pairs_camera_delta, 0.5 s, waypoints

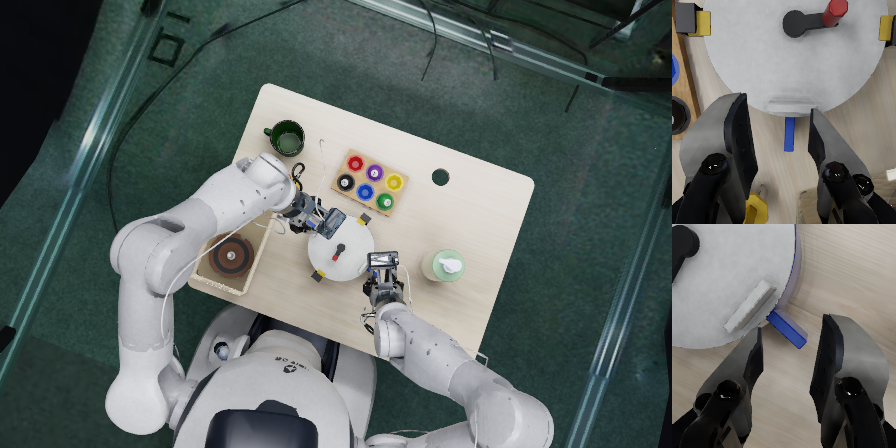R 106 122 1406, -11 -49 86, 99 -4 11, 29. L -42 3 1376, 47 39 79, -57 82 -7, 30. Camera 1535, 0 -8 -100

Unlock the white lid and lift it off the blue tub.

R: position x=-29 y=-18 z=-14 rotation rx=-12.1 ry=+3.3 rz=+30.8 grip=-1 | L: position x=+0 y=+0 z=+1 rotation rx=+0.0 ry=-0.1 rz=+0.0 grip=+1
